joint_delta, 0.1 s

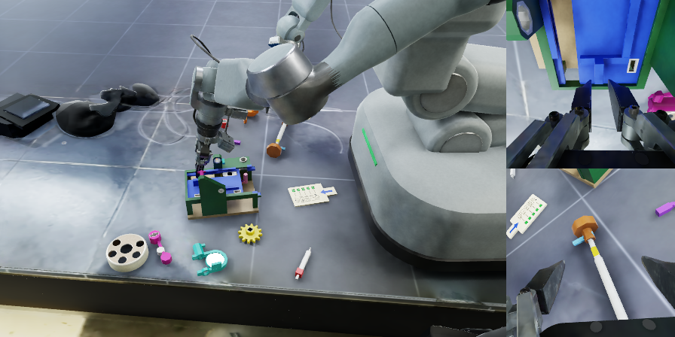R joints -53 18 -35 77 51 10 -42, 265 -323 107, 17 67 -72, 79 -53 -30, 83. L joints 3 -78 69 -68 46 -11 62, 512 0 112, 25 3 -97, -12 99 0, 17. Camera 368 863 873, -1 -76 -65, -100 2 0

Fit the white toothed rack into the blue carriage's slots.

R500485501489500492502496 L500500500500500500500501
